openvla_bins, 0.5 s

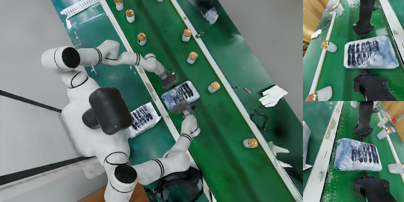R 233 35 1227, 13 -29 95, 81 -53 -27, 0. L 150 -108 1257, 48 29 83, -80 53 28, 0. Camera 1223, 0 -19 -98

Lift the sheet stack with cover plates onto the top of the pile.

121 114 123 128 128 128 0 137 140 118 128 128 128 0
